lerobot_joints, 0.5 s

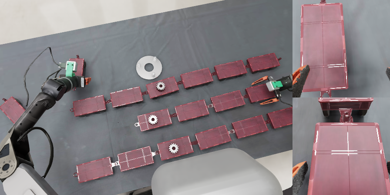R joints 9 115 -130 54 -78 -123, 350 -534 33, 1 71 -71, 100 -2 0, 98. L joints -26 142 -105 23 44 -25, 636 304 81, 52 -19 -83, -35 -94 0, 98. Camera 214 82 923, 28 -8 -96, -26 -97 0
{"right_j1.pos": 9.0, "right_j2.pos": 115.0, "right_j3.pos": -130.1, "right_j4.pos": 53.9, "right_j5.pos": -78.1, "right_j6.pos": -123.4, "right_grip.pos": 99, "left_j1.pos": -25.8, "left_j2.pos": 141.6, "left_j3.pos": -105.1, "left_j4.pos": 23.4, "left_j5.pos": 44.4, "left_j6.pos": -24.5, "left_grip.pos": 99}

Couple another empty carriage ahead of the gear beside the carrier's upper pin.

{"right_j1.pos": 9.2, "right_j2.pos": 115.0, "right_j3.pos": -130.3, "right_j4.pos": 54.0, "right_j5.pos": -78.4, "right_j6.pos": -123.4, "right_grip.pos": 100, "left_j1.pos": -25.4, "left_j2.pos": 146.6, "left_j3.pos": -119.2, "left_j4.pos": 19.1, "left_j5.pos": 41.1, "left_j6.pos": -20.0, "left_grip.pos": 100}
